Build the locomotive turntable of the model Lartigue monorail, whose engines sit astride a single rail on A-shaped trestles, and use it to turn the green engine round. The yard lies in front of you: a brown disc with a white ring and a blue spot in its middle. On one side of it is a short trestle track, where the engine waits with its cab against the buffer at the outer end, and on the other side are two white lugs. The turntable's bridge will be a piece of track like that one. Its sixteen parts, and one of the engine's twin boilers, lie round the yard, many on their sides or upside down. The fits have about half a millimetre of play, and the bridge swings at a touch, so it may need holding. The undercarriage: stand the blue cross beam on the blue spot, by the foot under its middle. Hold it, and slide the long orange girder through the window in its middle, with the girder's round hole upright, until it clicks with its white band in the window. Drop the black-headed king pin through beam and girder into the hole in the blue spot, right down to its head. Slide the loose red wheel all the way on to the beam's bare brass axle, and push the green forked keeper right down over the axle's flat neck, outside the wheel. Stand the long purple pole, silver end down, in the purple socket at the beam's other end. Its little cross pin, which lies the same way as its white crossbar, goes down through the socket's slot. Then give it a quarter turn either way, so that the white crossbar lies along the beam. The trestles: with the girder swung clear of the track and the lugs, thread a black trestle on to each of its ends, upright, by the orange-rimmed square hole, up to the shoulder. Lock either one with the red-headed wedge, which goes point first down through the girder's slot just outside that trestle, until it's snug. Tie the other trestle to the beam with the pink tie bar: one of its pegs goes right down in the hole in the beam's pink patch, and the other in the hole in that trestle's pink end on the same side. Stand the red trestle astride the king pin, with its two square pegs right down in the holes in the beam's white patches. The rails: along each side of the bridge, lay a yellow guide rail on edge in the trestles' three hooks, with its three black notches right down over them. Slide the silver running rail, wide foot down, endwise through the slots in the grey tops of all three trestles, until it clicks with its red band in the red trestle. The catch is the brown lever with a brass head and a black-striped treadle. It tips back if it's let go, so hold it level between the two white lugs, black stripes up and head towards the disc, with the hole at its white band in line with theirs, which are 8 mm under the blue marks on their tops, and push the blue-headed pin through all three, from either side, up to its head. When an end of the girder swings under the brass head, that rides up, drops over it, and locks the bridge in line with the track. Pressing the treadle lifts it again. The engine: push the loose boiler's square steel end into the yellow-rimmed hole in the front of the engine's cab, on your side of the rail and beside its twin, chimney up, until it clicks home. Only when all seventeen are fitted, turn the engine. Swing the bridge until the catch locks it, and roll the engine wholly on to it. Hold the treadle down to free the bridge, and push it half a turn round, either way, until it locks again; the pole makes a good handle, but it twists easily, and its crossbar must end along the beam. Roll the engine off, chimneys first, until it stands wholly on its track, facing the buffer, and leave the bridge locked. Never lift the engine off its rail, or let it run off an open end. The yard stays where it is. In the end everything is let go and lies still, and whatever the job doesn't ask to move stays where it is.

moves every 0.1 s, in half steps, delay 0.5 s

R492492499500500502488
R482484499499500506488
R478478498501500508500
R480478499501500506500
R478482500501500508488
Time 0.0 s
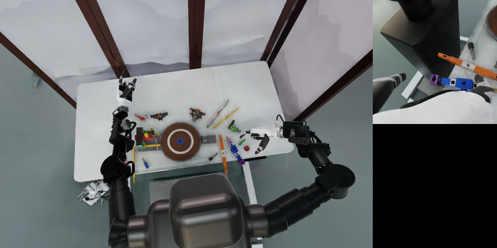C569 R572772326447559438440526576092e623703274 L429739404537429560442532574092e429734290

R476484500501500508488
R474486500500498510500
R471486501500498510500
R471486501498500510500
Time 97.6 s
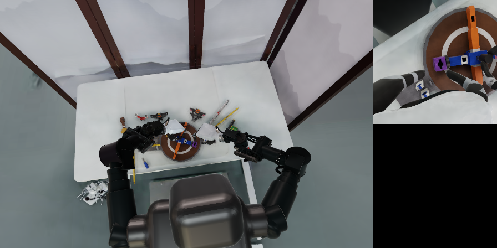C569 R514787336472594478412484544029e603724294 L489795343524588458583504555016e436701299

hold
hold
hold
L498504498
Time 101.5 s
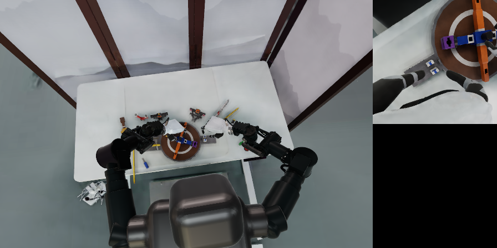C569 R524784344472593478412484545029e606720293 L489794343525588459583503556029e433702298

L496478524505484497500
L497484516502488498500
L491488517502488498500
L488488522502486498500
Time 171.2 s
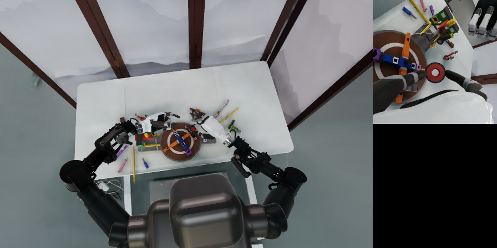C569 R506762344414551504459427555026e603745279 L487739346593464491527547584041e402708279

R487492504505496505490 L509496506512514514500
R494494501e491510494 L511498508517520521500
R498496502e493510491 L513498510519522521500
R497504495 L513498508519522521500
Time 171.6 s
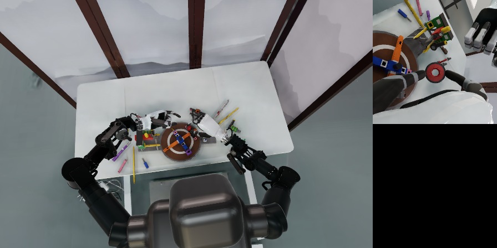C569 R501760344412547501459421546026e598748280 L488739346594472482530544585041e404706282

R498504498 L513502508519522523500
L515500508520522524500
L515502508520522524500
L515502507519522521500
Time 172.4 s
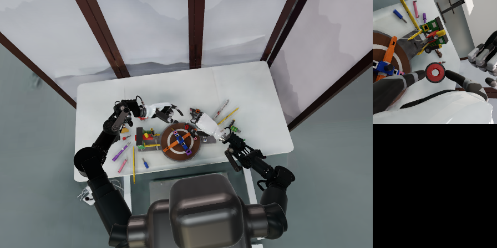C569 R499759345410544500460418541027e594750281 L490741349588507454541535584041e415701291

Re497508491 L514510502519524521500
Re497510491 L514512502519522521500
R499504496 L514512500519522521500
L512512498517522521500
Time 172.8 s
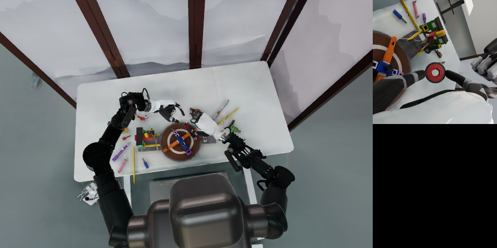C569 R499759345410544500460418541027e594750281 L491743350577529443549531581041e423699294

L510506500510514514500
L511506498510512512500
L506510499512514514500e520474501
L509508495512514514500e522472500
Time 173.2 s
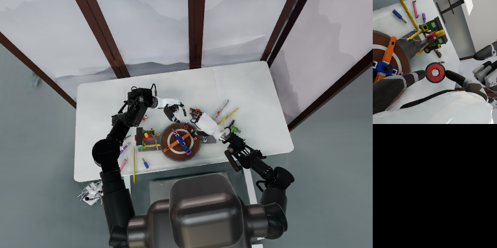C569 R499759345410544500460418541027e594751280 L493747351560549437557529577041e430697297

L510498500509510508500
L507500497507510507500
L503506496509510510500
L507506495509510510500
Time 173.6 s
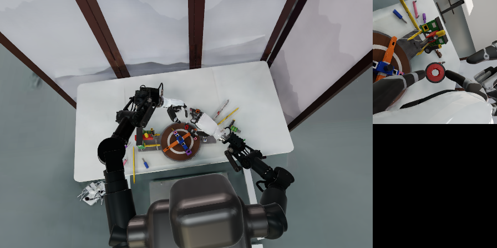C569 R499759345410544500460418541027e594751280 L494750351547561436561530573041e434695298

L507506497507508509500
L507504497507508507500e518480499
L505504495505506505500e515478496
L507500495503504505500
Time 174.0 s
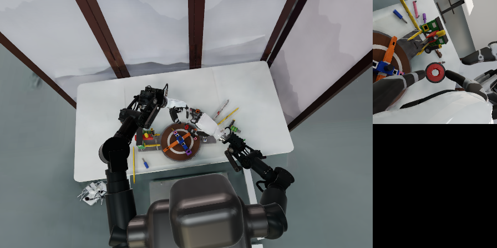C569 R499759345410544500460418541027e594751280 L494751350538568437565530570041e437691298

L507502495
L505504495502504502500
L503504494
L503504494504504503500
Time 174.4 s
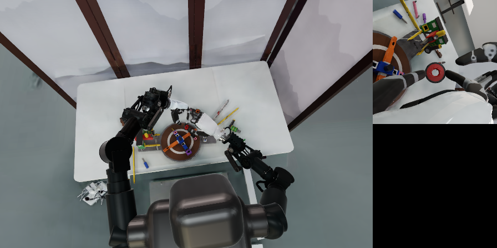C569 R499759345410544500460418541027e594751280 L495753350530573438566530568041e439689298

L503504494
L503504496501502504500
L503504496502502502500e511488498
Le509488497
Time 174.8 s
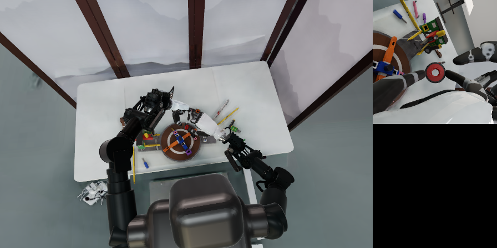C569 R499759345410544500460418541027e594751280 L496754349528574439567531567041e440688298

L504496499
L504496499
hold
hold
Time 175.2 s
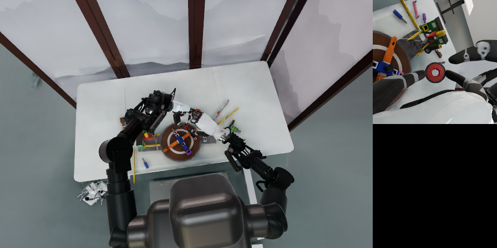C569 R499759345410544500460418541027e594751280 L496755348525575439568531567041e440687298

hold
hold
hold
L501506496
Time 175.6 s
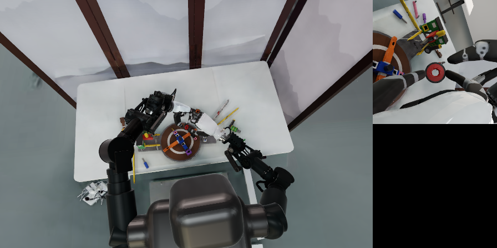C569 R499759345410544500460418541027e594751280 L496755348525576439568531566041e441686297

L501510492
L499508494
L499506496
L501510494
L501508494
L499508494500498500500
L499508496
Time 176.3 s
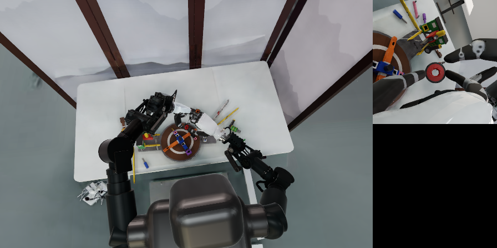C569 R499759345410544500460418541027e594751280 L497756347525576440568531566041e440686297

L498506498500500500491
L500504500500500500491
L500504500500500500488
L500504500500500500491
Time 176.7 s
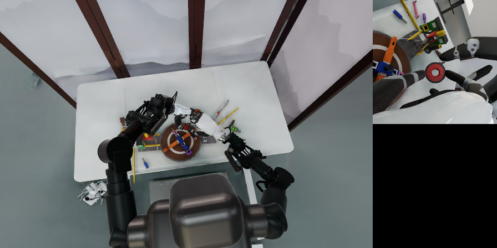C569 R499759345410544500460418541027e594751280 L497758345525576440568531567041e440686297

L500504500500500500472
L500504500500500500475
L498504500500500500477
L498502500500500500477
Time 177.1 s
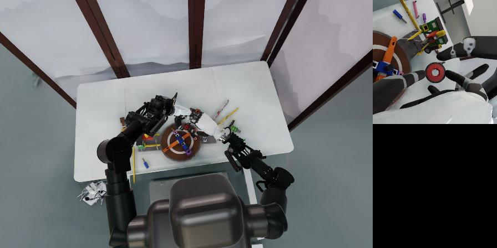C569 R499759345410544500460418541027e594751280 L497758345525576440568530567034e439685297

L498502500500500500477
hold
hold
hold
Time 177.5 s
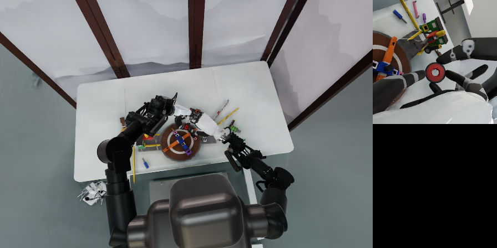C569 R499759345410544500460418542027e594751280 L497759345525576440568530567028e439686297

hold
R500498500500500500514 L500500500
R500500500500500500510
R502498498500500500520
R503498496500500500516
R504502499500502500509
R504504501
R504504501
R504504501
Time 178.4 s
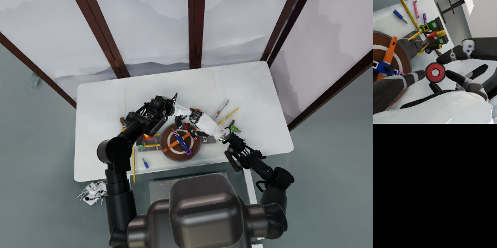C569 R499759345410544500460418541031e594751280 L497759345525576440568530567028e439686297

R504504501
R502504500
R507496495
R516490490
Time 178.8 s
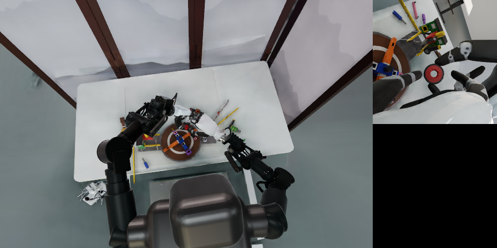C569 R499758344410543500461418541041e594751279 L497759345525576440568530567028e439686297

R522488489
R524488490
R524488490
R522490489
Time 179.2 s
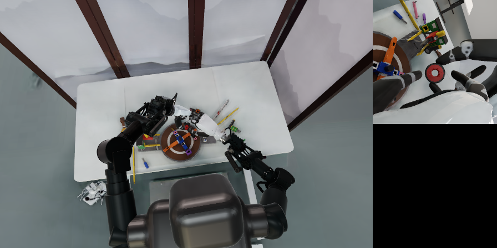C569 R500758344410543501461418541041e595751279 L497759345525576440568530567028e439686297

R523492498 L497502504504502503490
R526492504498500500500 L493506505505504505490
R528492504498502500500 L493508505507504505490
R528492504 L493508505508506503490
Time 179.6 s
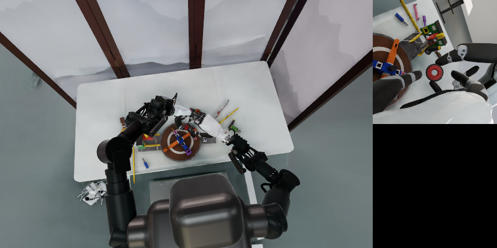C569 R503755342410543501461418541041e599750277 L497759345525576440568530567028e439686297

R528492504 L491508507507506505490
R528492504498500498500 L490508509507504505490
R528492504 L493508507507504505490
R522492504 L495506503506504503490
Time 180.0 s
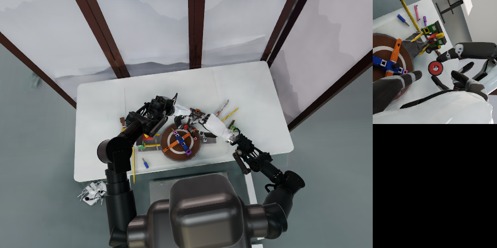C569 R508753342410543501461418542041e602748275 L496760346522579442568530567028e439686297

R518494503 L493512507506504503490
R519494505 L486518512506504503490
R523494508 L484522512505504505490
R523494508 L484524512505504505490
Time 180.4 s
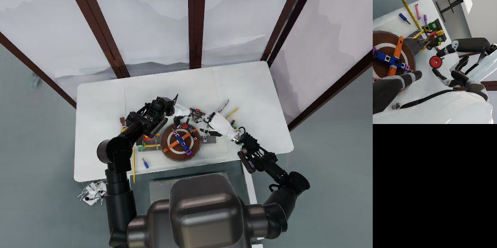C569 R514751343410544501461419543041e606746274 L494761348517582446569529566028e439685297

R523492508 L486524512506506503490
R523492508 L484524512506504503490
R523492510 L484522512505504505490
R517494507500502500500 L489518508505504505490
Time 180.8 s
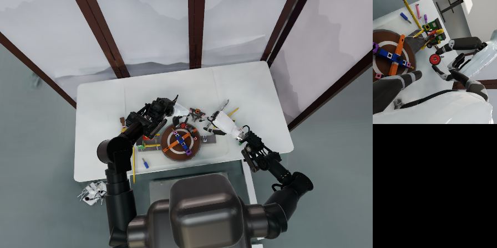C569 R518749344410544501461419543041e608744274 L492764350513585449571528565028e439686297

R509496506 L490520509
L488524510504504503490
L486526512506504503490
L486524510506504503490
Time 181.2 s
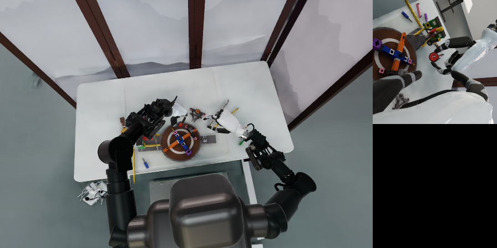C569 R522748345410544501460419543041e610742273 L489768352509588453572527564028e439688298

L484526510503504505490
L486526510503504505490
L488526510506504503490e491524503
L489522508e489522502
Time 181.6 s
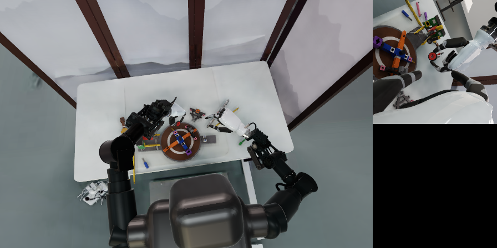C569 R524747346410544502461419543041e610742273 L486772355505590456573526563028e440690298

L485524508504500503490
L484526510505502505490
L487528508504504503490
L487528508504504503490
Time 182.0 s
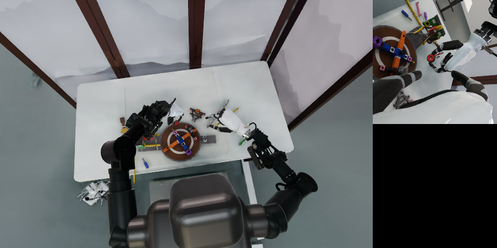C569 R524747346410544502461419543041e610742273 L484776357501592460574526562028e440693299

L487528508503504505490
L489528508503504505490
L489528508504504503490
L489526506504502503490
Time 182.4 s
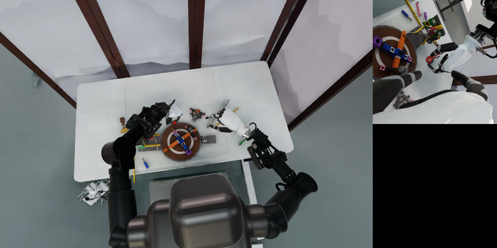C569 R524747346410544502461419544041e610742273 L481780360498593463574526562028e439697299

L489526506504502503490
L489528506506504503490
L489530504505504505490
L489530504505504505490
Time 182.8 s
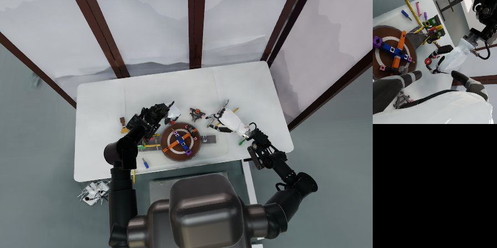C569 R524747346410544502461419543041e610742273 L478785362495594467575526560028e440700300

L489530506506504503490e494530499
Re503492505 L489530506504504503490e494532497
Re503492505 L487528504504502503490
L491526503504502503490
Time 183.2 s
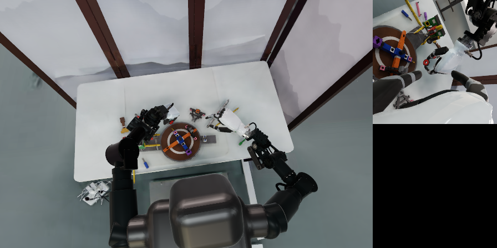C569 R524747346410544502461419543041e610742273 L476790364492595471576525560028e440704300

L494516499
R498502498 L496516497502502502490
R498502498 L498518498505504505490
L499522494505504505490
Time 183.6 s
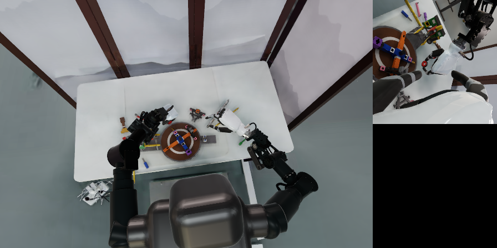C569 R524747346410544502461419544041e611741273 L474795366488596475577525558028e440708300

L499520492504504503490
L499518494502504502490
L497516495502504502490
L498514498504502503490
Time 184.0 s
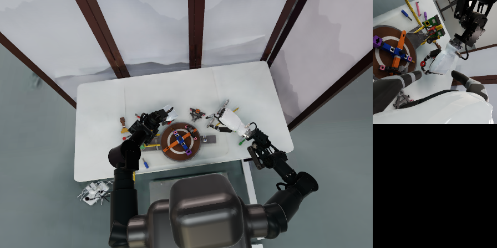C569 R524747346410544502461419543041e611741274 L473798366486597478577525558028e440711300

L499514496
L501514494502502502490e490516496
L499512496e490516496
L495514493500502502490
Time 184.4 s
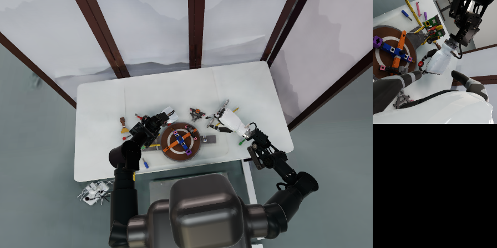C569 R524747346410544502461419543041e611741274 L473801366483597481579525557028e440712300

L497508493
L501504492
L503502492
L503500494
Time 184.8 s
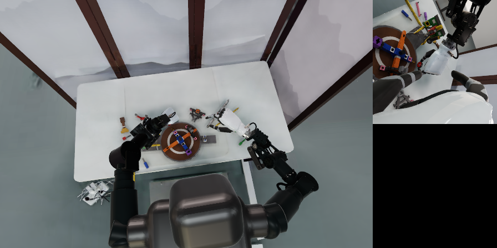C569 R524747346410544502461419543041e611741274 L473803366481597484579524556028e440714299

L505500495502500500490
L503500494
L505500493
L505500495
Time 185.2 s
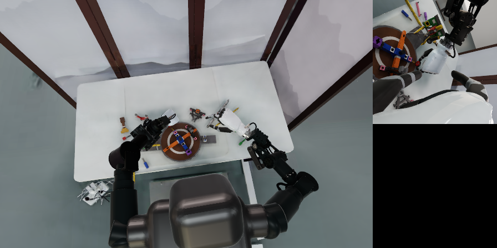C569 R524747346410544502461419543041e611741274 L473804364480597484579525556028e439714299

L503500496
Le490506496
Le490508496
L494506497
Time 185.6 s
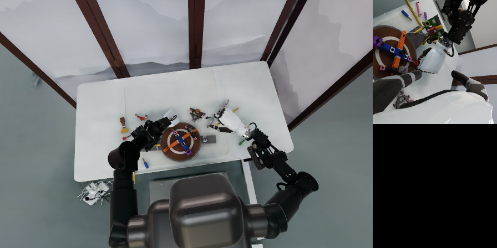C569 R524747346410544502461419543041e611741274 L474805363480597485579525556028e439714299

L496504497
hold
hold
hold
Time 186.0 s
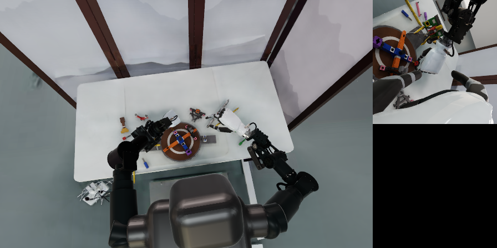C569 R524747346410544502461419543041e611741274 L475804363480597486579525556028e438714299

hold
hold
hold
L505500495502504500490
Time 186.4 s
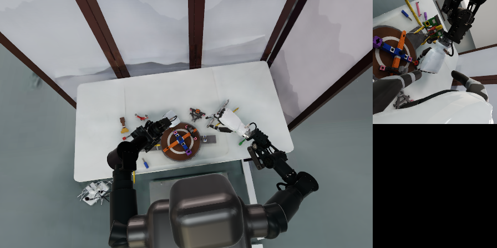C569 R524747346410544502461419543041e611741274 L474804363480597485579525556028e438714299

L510500491
L507500493
L507500495
L507500493
L508500491
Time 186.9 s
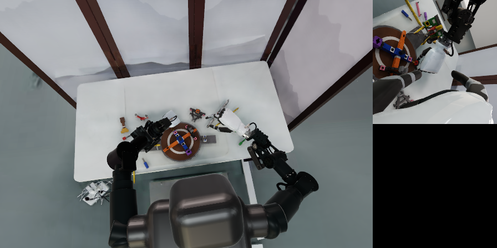C569 R524747346410544502461419543041e611741274 L475805362480597485579525556028e438714299

L508500489
L508500491
L508500491
L505500495
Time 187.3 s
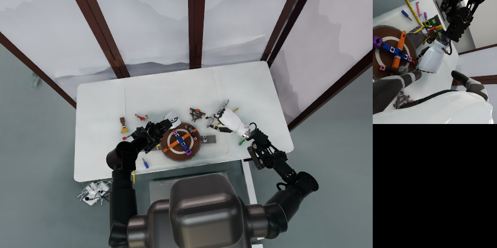C569 R524747346410544502461419543041e611741274 L476805361479597487580525555028e437714299

L503500496
hold
hold
L505500493
